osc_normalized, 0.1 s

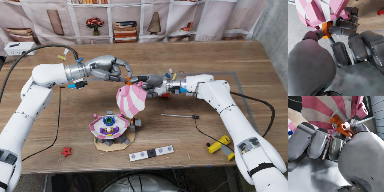R 520 8 269, -45 74 49, -31 -65 70, 14, tips -44 -152 230, -44 -175 230, -14 -138 140, 5 -143 133, 21 -150 124. L 523 12 281, -62 -74 -26, 78 -54 -31, 12, tips -61 157 217, -61 177 217, -32 150 130, -10 154 129, 2 168 110. Camera 34 -9 875, 57 -4 -82, -7 -100 0

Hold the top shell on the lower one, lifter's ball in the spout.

[0.000, 0.000, 0.000, 0.000, 0.000, 0.000, 0.90, 0.000, 0.000, 0.000, 0.000, 0.000, 0.000, 0.000, 0.000, 0.000, 0.000, 0.000, 0.000, 0.000, 0.000, 0.000, 0.000, 0.000, 0.000, 0.000, 0.000, 0.000, 0.90, 0.000, 0.000, 0.000, 0.000, 0.000, 0.000, 0.000, 0.000, 0.000, 0.000, 0.000, 0.000, 0.000, 0.000, 0.000]
